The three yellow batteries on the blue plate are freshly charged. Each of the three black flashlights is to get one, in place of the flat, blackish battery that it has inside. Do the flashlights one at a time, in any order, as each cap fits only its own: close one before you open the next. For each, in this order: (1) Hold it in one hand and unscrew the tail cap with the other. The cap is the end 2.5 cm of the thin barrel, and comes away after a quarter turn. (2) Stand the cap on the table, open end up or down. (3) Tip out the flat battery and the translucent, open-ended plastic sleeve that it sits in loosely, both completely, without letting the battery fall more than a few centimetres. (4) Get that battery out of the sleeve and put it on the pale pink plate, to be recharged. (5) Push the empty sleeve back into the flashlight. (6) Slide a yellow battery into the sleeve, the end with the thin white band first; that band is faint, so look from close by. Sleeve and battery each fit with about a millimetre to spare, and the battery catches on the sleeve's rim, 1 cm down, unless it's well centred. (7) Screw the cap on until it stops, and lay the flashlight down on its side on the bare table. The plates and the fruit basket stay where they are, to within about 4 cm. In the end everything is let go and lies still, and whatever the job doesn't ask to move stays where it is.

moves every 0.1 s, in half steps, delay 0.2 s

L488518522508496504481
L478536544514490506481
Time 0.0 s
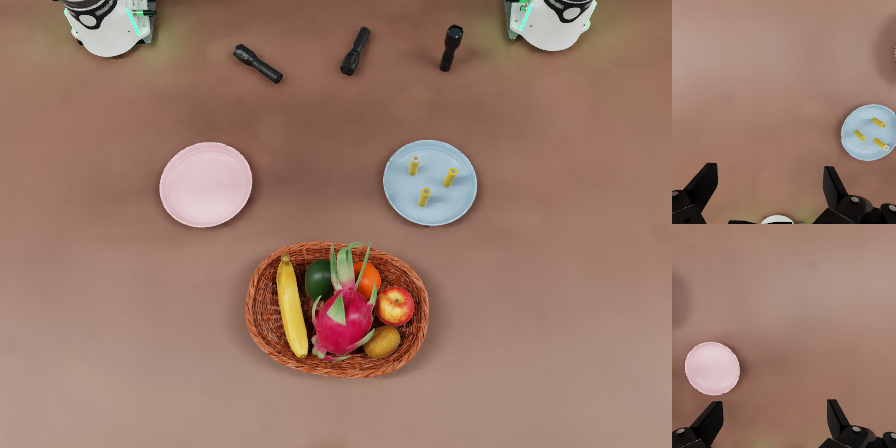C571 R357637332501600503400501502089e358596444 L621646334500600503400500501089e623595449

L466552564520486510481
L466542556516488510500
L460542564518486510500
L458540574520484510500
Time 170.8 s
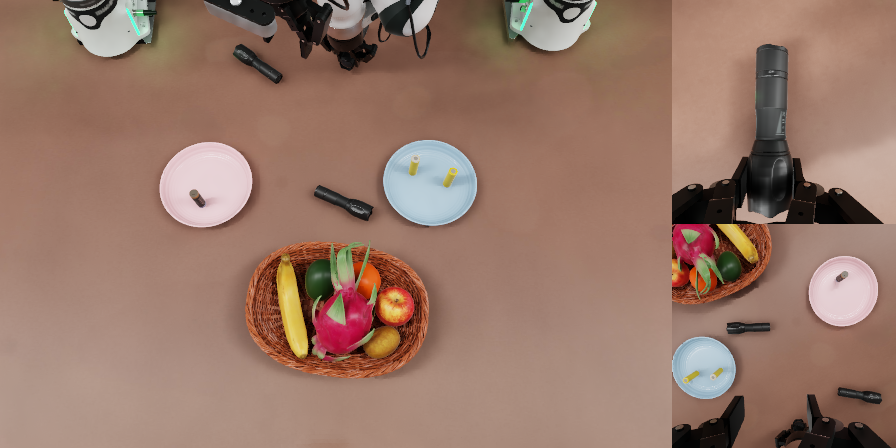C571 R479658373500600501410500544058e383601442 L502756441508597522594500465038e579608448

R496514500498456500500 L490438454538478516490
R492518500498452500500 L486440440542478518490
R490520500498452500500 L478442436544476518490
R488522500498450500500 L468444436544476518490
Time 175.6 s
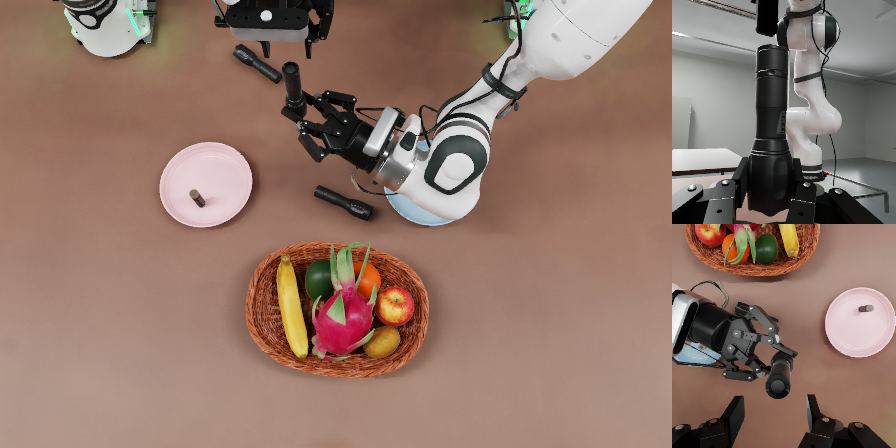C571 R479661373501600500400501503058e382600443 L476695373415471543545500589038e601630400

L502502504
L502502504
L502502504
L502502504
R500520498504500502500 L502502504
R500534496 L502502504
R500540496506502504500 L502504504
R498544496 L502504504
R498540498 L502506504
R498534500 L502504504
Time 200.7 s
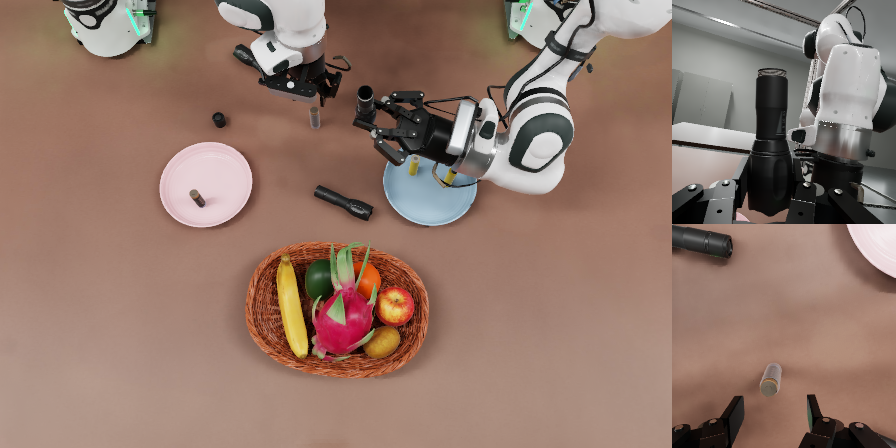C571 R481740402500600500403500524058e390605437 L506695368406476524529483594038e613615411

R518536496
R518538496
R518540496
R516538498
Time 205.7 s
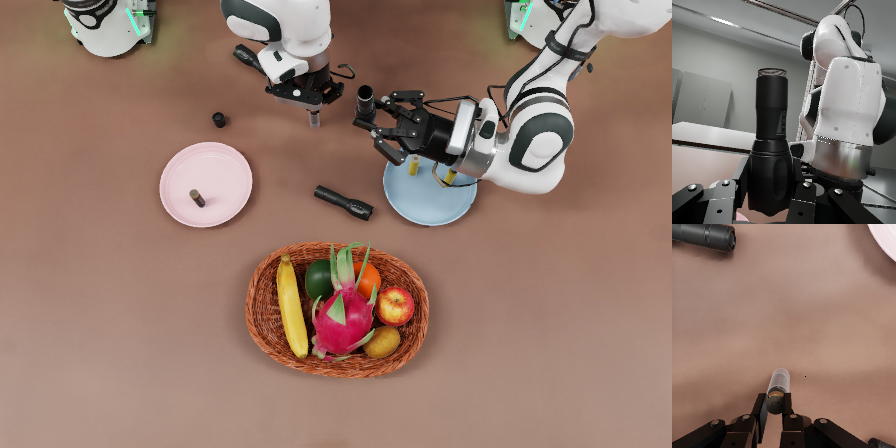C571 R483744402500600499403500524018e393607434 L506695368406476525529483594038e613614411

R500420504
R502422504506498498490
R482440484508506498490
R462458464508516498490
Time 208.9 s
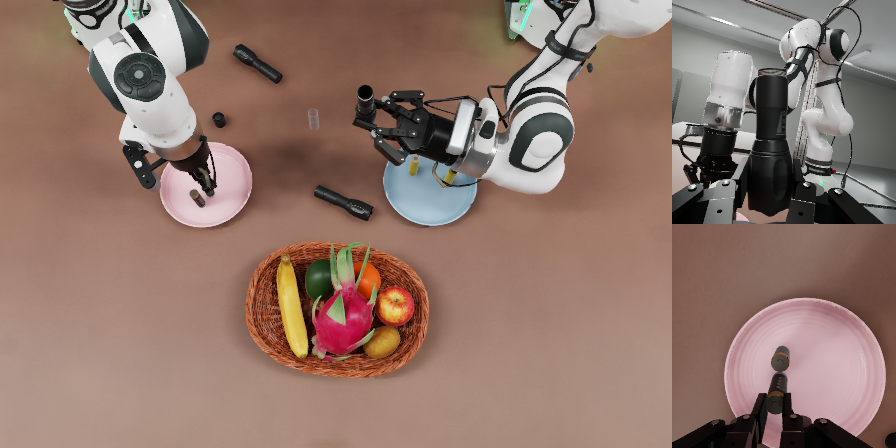C571 R429740356498600499444499583018e375602432 L506695368406476525529483594038e613614411

R508534488
R508534486
R508534486
R508528488
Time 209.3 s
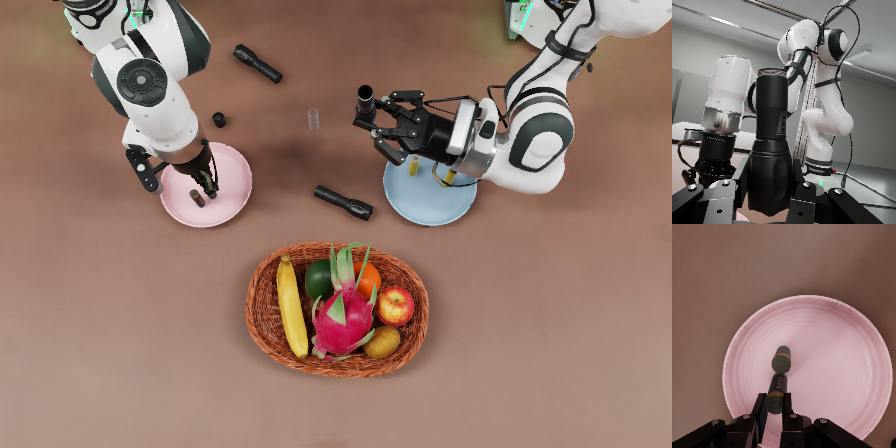C571 R430743355499600500444500583018e376603430 L506695368406476525529483594038e613614411

R508522488
R506518486
R506514486
R506514486
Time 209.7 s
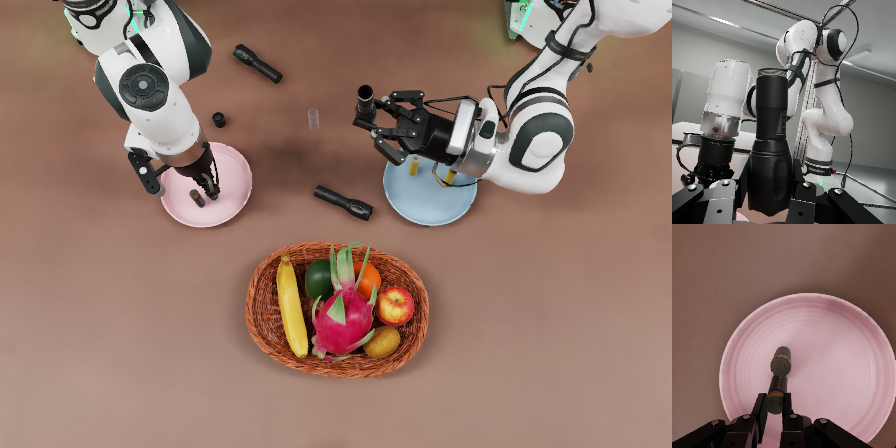C571 R430745356499600500444499583018e377604429 L506695368406476525529483594038e613614411

R506512488
R508510490
R510506492
R508502496
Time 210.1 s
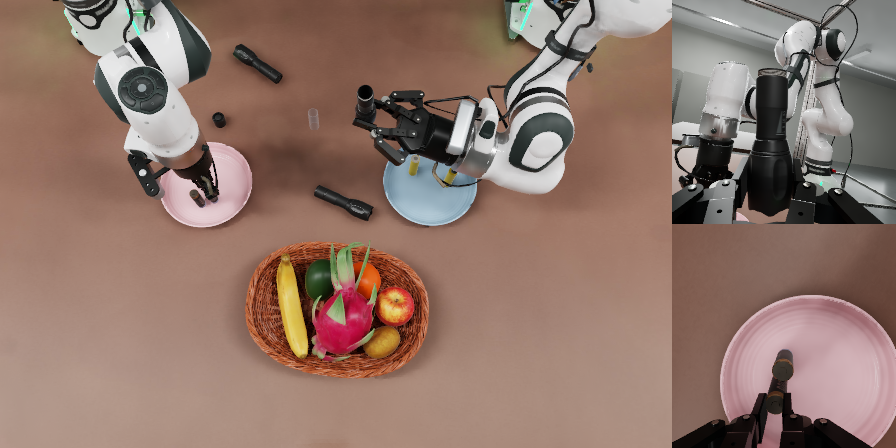C571 R430747355499600500445500583018e377604428 L506695368406476525529483594038e613614411

R506502498
R504502502
R504502502
R502502502
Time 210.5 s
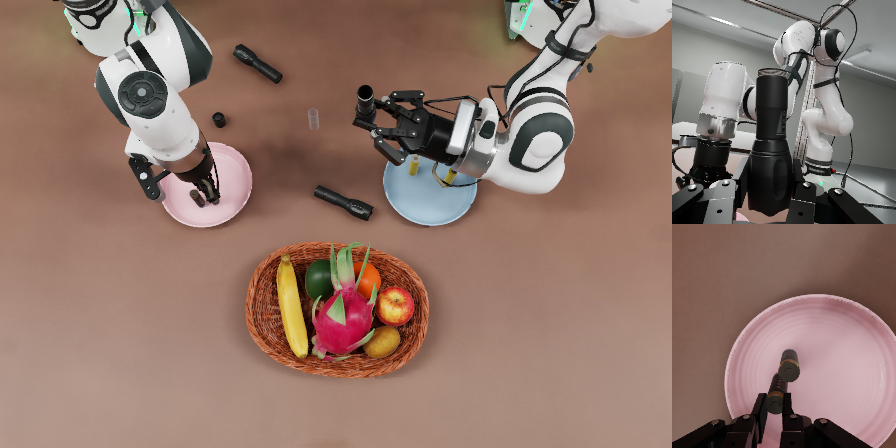C571 R430747354500600500445500583018e377605427 L506695368406476525529483594038e613614411

R502502502
R502502502
R502502502
R502502502
R502502502
R502502502
R502502502
R502502502500500500540
R502502502500500500540
R502502502500502500540
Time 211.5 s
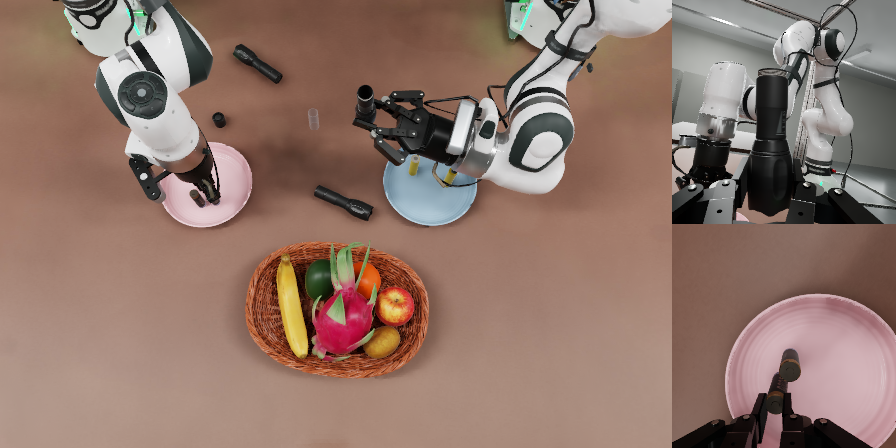C571 R430747354500600500445500583018e377605427 L506695368406476525529483594038e613614411

R500500500500502500529
R496494496498502500515
R494488496
R492488496
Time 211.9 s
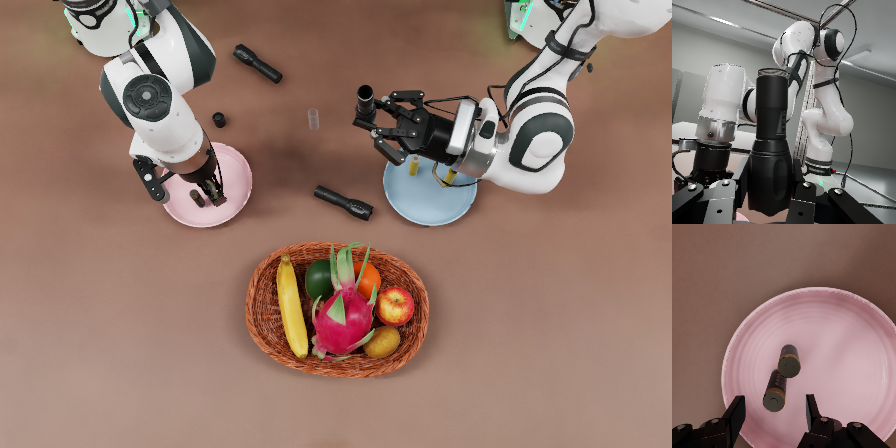C571 R432748354500600501444499583057e378606426 L506695368406476525529483594038e613614411

R492490500
R492490502
R494490504
R494490504
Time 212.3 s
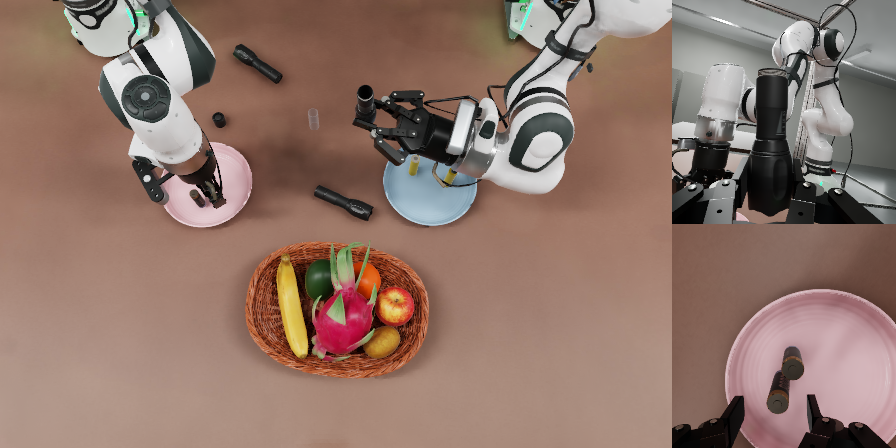C571 R431748353501600501445500583058e378606426 L506695368406476525529483594038e613614411

R494492504
R494494506
R492468508
R492440508
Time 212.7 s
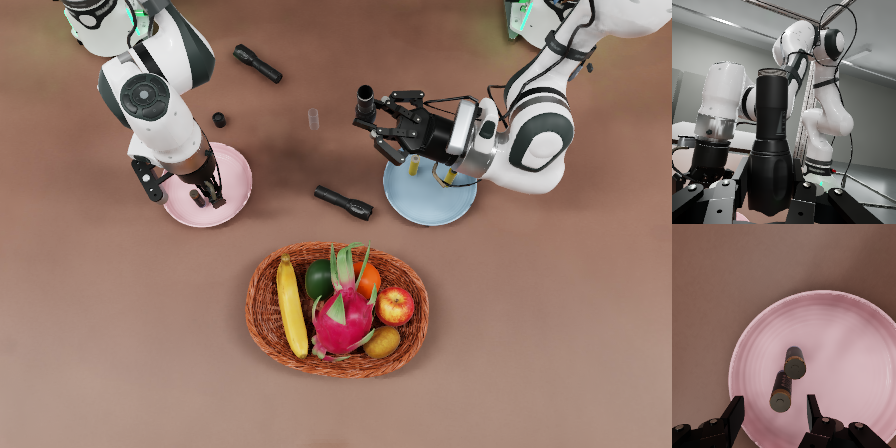C571 R432747353501600500445501583058e378605427 L506695368406476525529483594038e613614411

R516440528502484502500
R540452548502470502500
R544474550502470500500
R554490558502462500500
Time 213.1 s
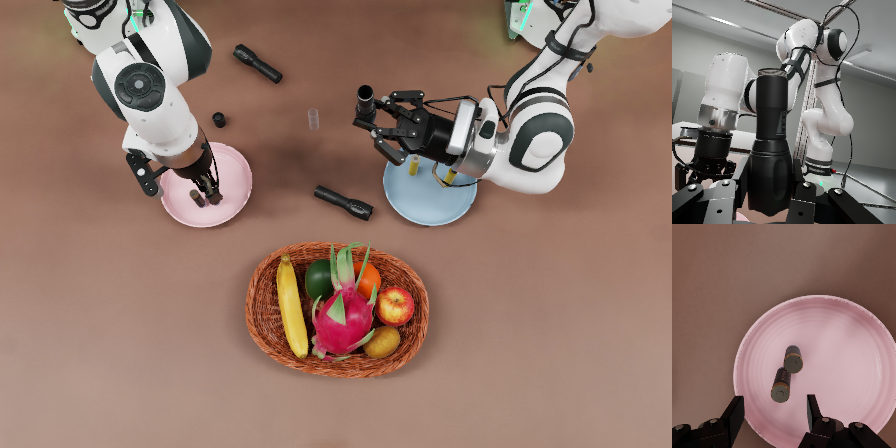C571 R432741354500600499443501582058e376603430 L506695368406476525529483594038e613614411

R556498562502456500500
R546500550502462500500
R552496552502460502500
R556492556502456502500
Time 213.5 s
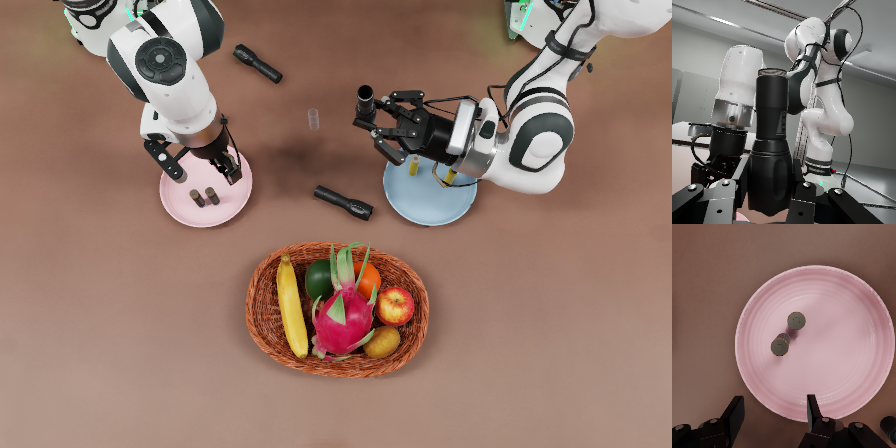C571 R440738362500600499430501572058e377601434 L506695368406476525529483594038e613614411

R544492546502462502500
R550490550500460502500
R556490552500456502500
R544492542500462502500
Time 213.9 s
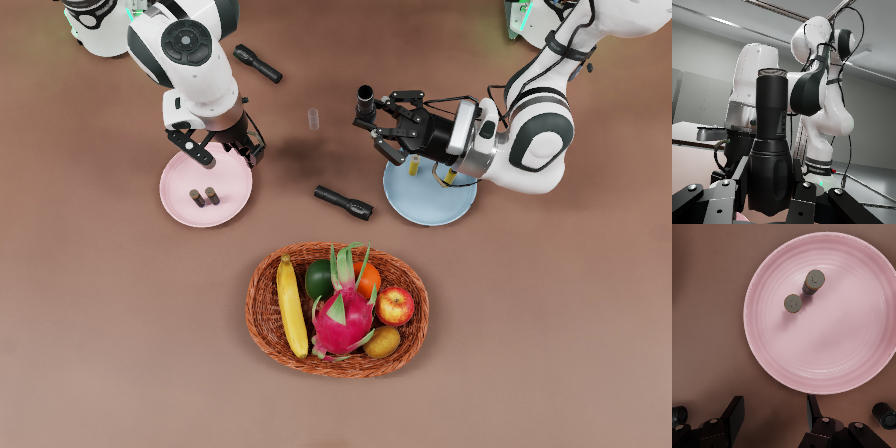C571 R448737369501600500419501558058e379601436 L506695368406476525529483594038e613614411

R552492546500458502500
R556490548500454502500
R546490538500462502500
R554488540500458504500
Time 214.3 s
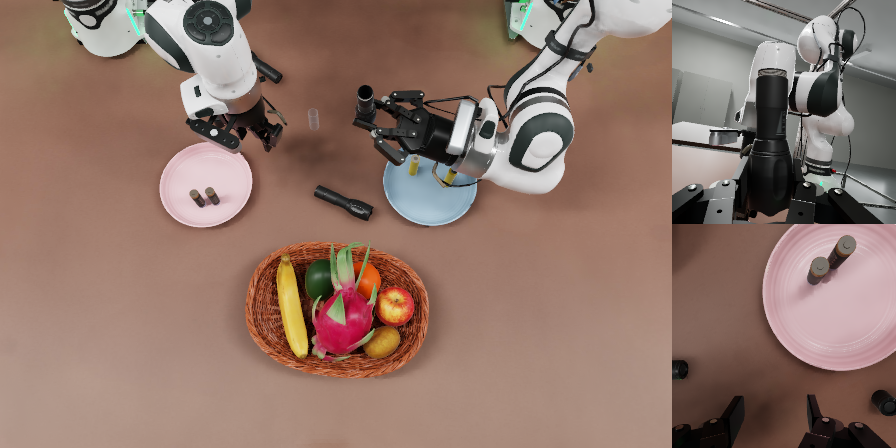C571 R455736377501600500410501543058e380601438 L506695368406476525529483594038e613614411

R560488544498454504500
R552490532498460504500
R560492538498458502500
R564492542498454502500
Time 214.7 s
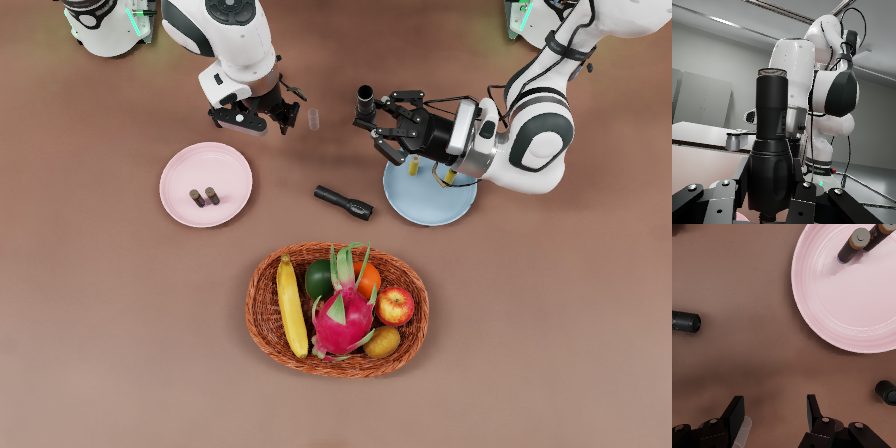C571 R463735385501600501403501526058e381601439 L506695368406476525529483594038e613614411

R554496530500460504500
R558500532500460504500
R560504530500460504500
R560508528500460502500
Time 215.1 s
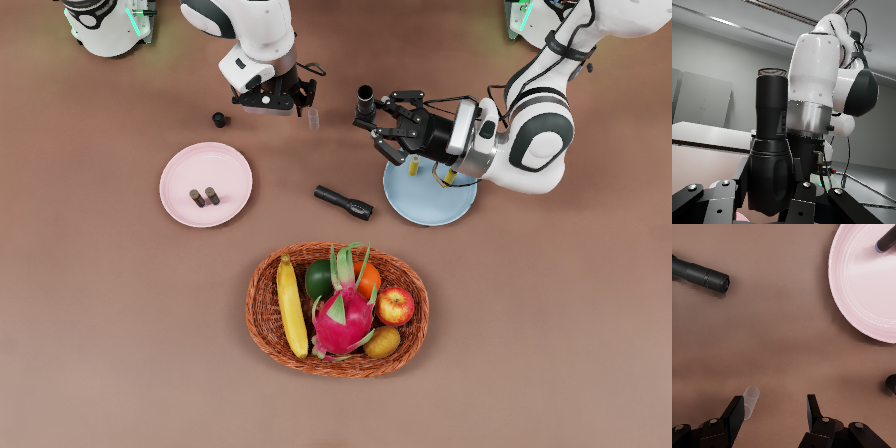C571 R470733392501600500400501508058e383601441 L506695368406476525529483594038e613614411

R550514520502470502500
R544526512502476502500
R536534504502480502500
R536540502502482502500
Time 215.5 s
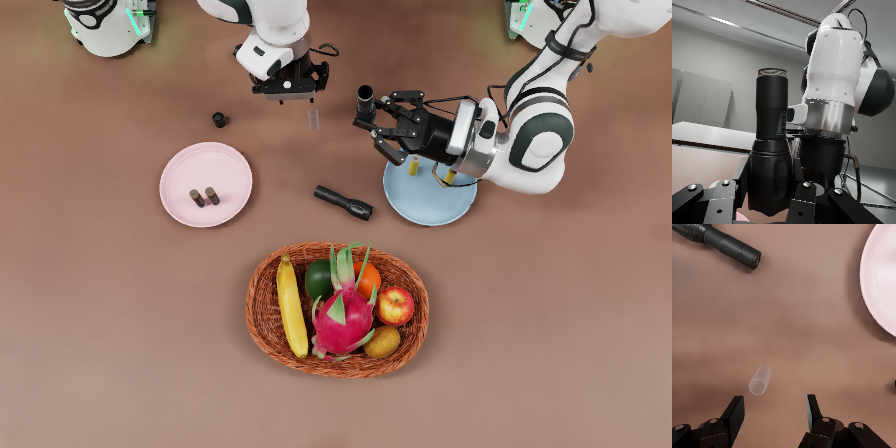C571 R475731398501600500400501494058e384601441 L506695368406476525529483594038e613614411

R536540500502482502500
R538538500500484500500
R538534498500484500500
R538532498500486500500
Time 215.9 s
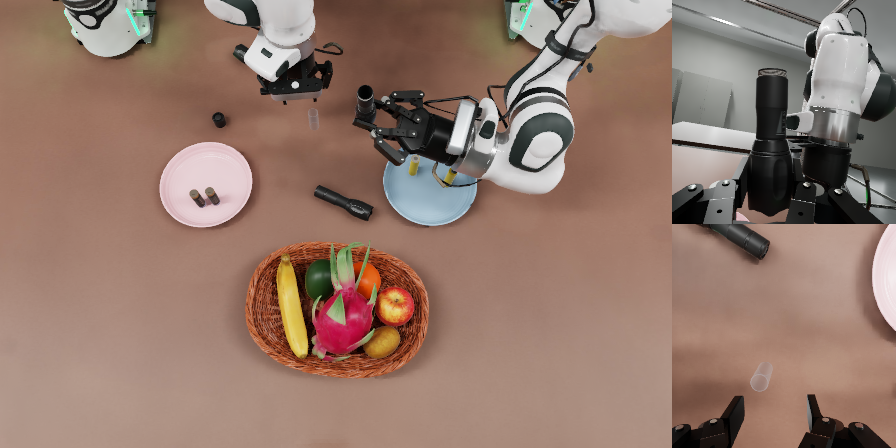C571 R477734400500600500401500489058e386602440 L506695368406476525529483594038e613614411

R536532498500486500500
R534528496500488498500
R532526494500490498500
R528522492500490498500
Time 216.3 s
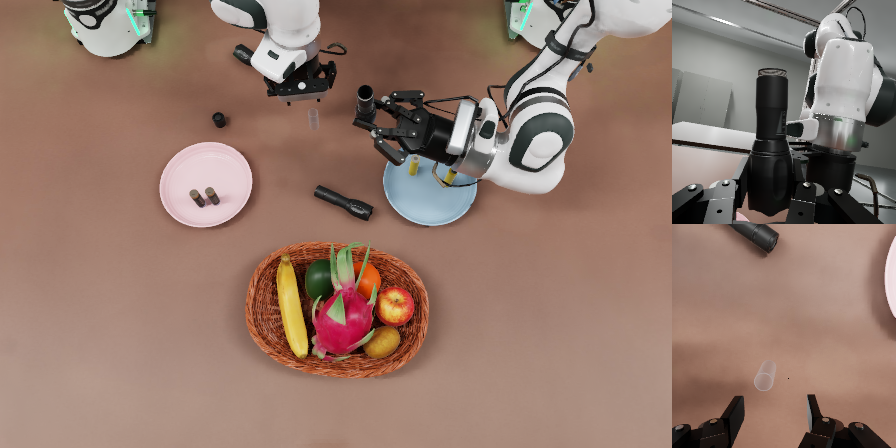C571 R478737401499600500401499485058e388604438 L506695368406476525529483594038e613614411

R526518492500490500500
R526516492500492500500
R526516490500492500500
R524516492500494500500
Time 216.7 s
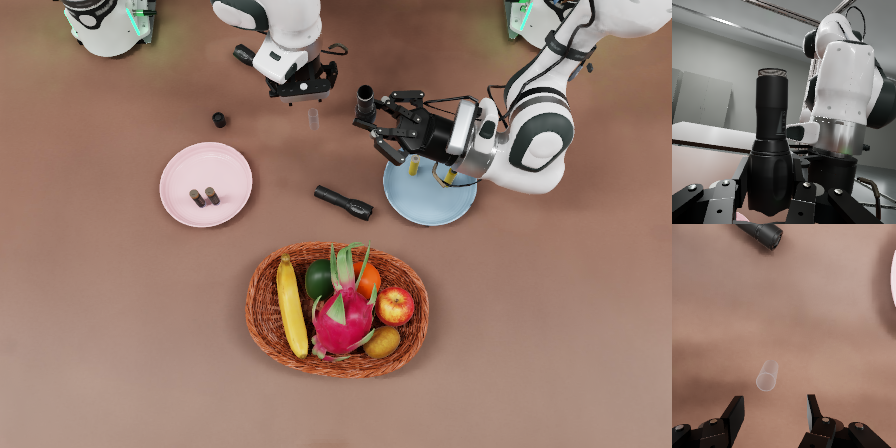C571 R479738401500600500401500484058e388604437 L506695368406476525529483594038e613614411

R516514494
R508510496
R502502498
R498496498
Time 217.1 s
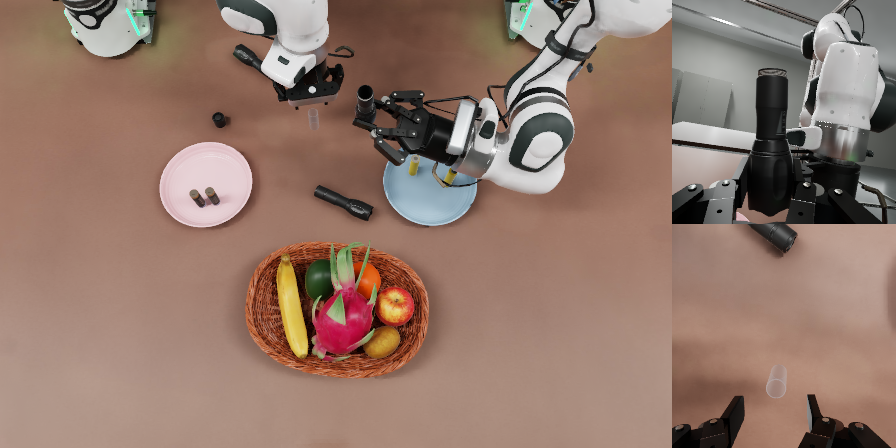C571 R482740400500600500402500481058e390606435 L506695368406476525529483594038e613614411

R496494500
R494494500
R494494502
R492494500
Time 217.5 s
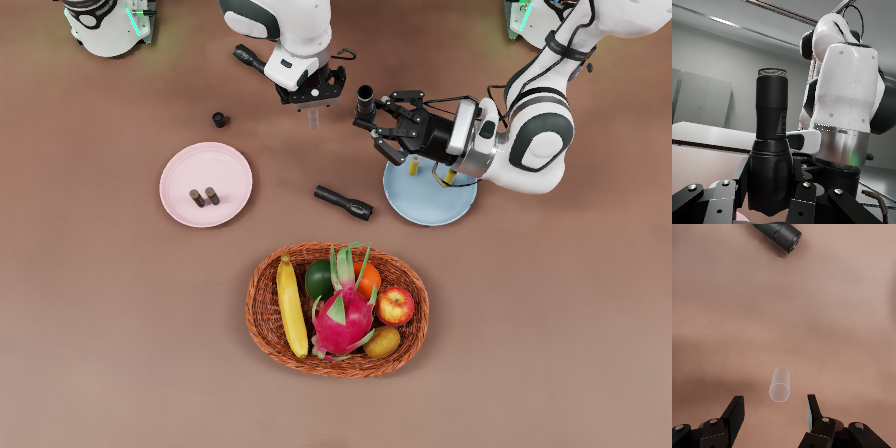C571 R483740400500600500402500481058e391607434 L506695368406476525529483594038e613614411

R492494500
R492494500
R494494500
R494494502
R494496502
R492498504
R492500504
R494500504
R496500502
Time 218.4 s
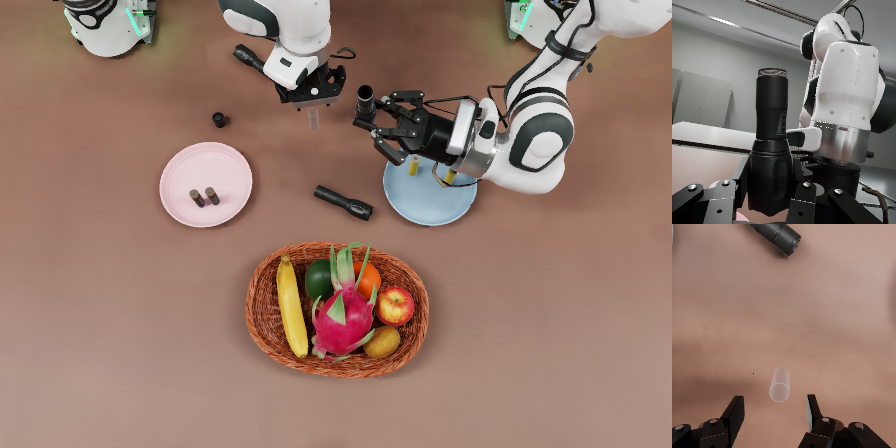C571 R483740400500600500402500481058e391606435 L506695368406476525529483594038e613614411

hold
hold
hold
hold
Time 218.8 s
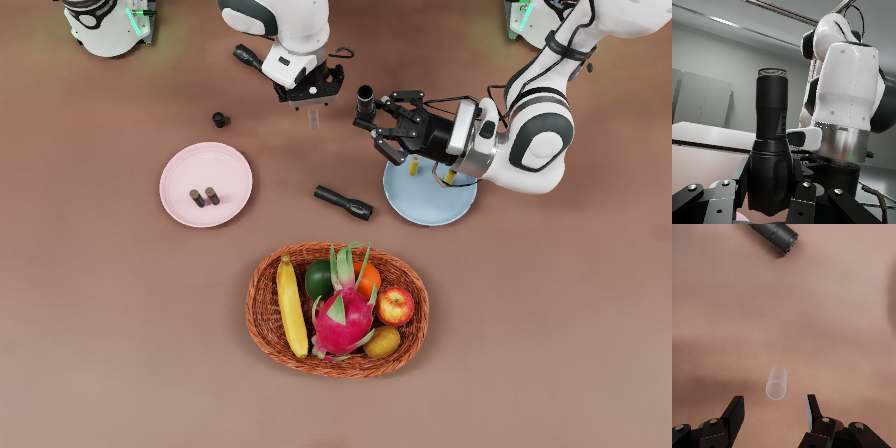C571 R482740400500600500402500481058e391606435 L506695368406476525529483594038e613614411

R502520502
R502536504
R504548506
R510554504
R514554502
R518552500
R518542500
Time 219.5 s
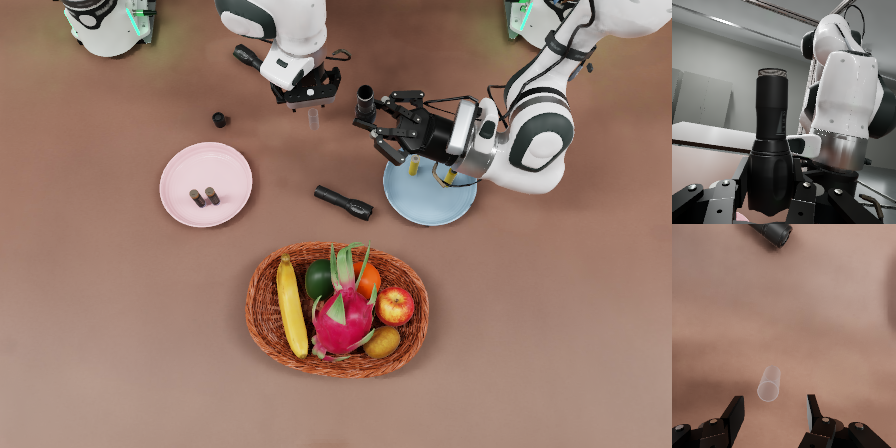C571 R480743401499600499402498480058e391607435 L506695368406476525529483594038e613614411

R518538498
R518536498
R520536498
R520538498
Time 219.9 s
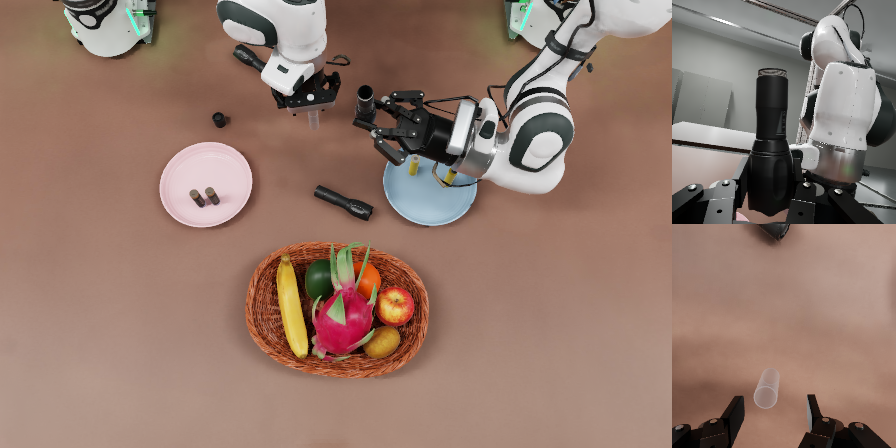C571 R480747401498600499402498480058e393608433 L506695368406476524529483594038e613614411

R520536500
R520532500
R520526498
R520522498
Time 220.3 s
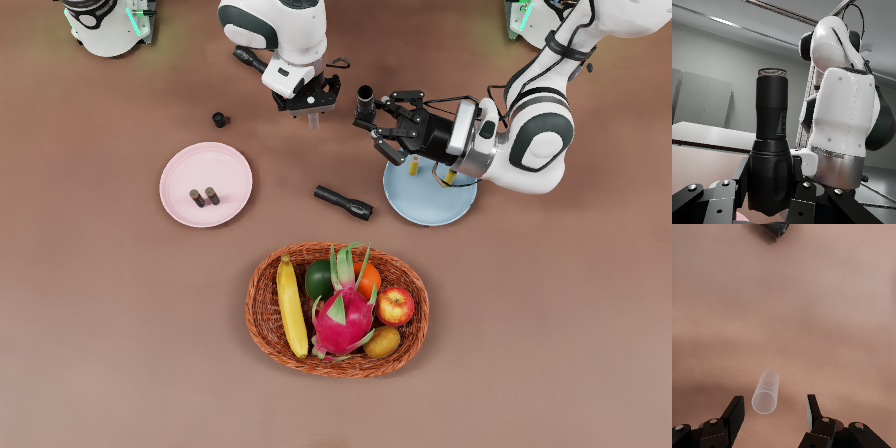C571 R480749401498600499402498480058e394609432 L506695368406476524529483594038e613614411

R520520498
R518518498
R516514498
R512508496
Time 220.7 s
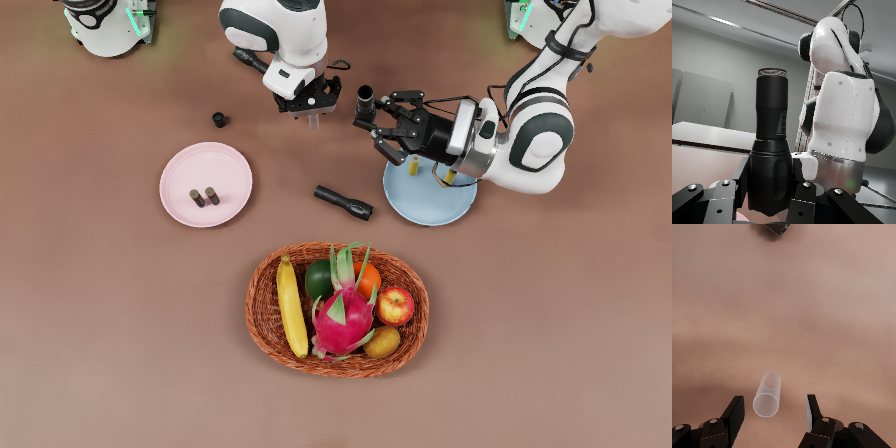C571 R480751401499600499402499481058e395610431 L506695368406476524529483594038e613614411

R508502496
R502498498
R498496500
R496496500
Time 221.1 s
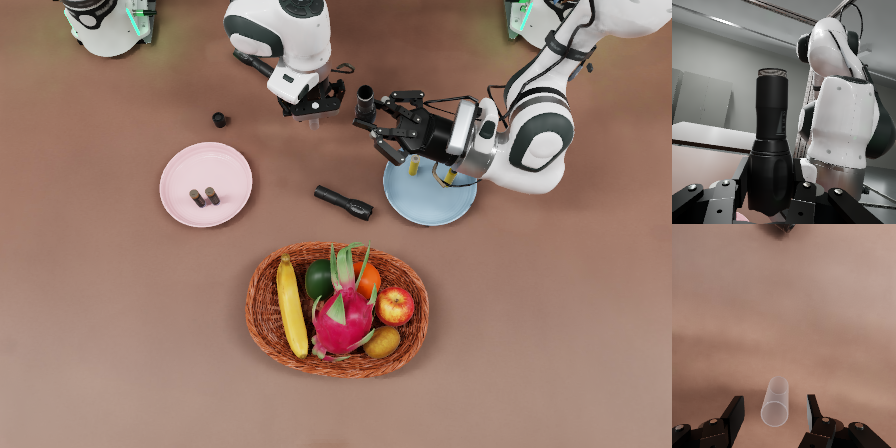C571 R482753401500600500402500481058e396612429 L506695368406476524529483594038e613614411

R494496502
R494496502
R494496502
R494496502
R494496502
R494496502
R494496500500500500460
R494496500500500500460
R494496500500500500460
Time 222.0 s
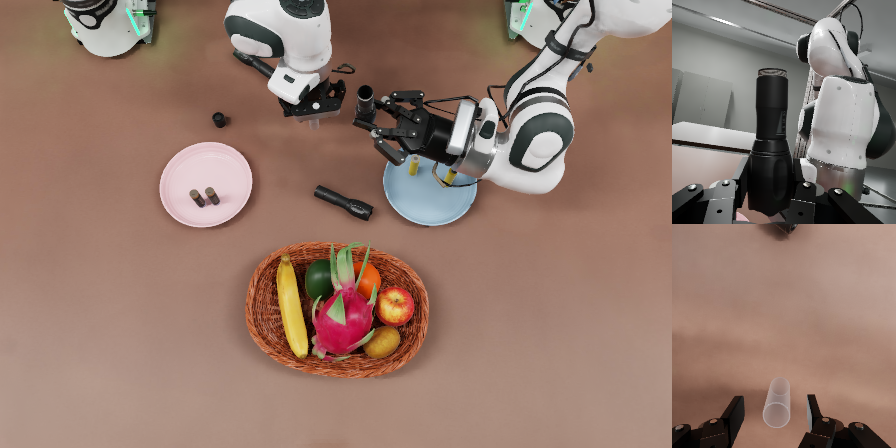C571 R483753401500600500402500481057e396612429 L506695368406476524529483594038e613614411

R494496500500500500462
R494496500500500500477
R494496502500500500478
R496496502500500500478
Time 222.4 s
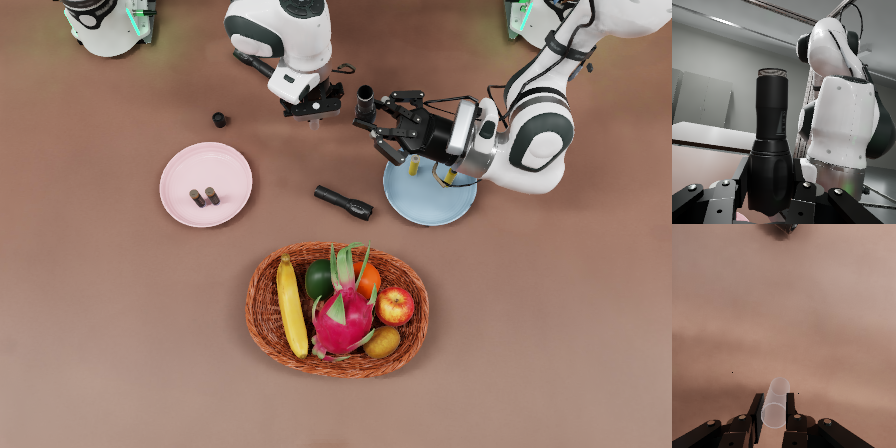C571 R483753401500600500402500481022e396612429 L506695368406476524529483594038e613614411

R496498500
hold
hold
hold
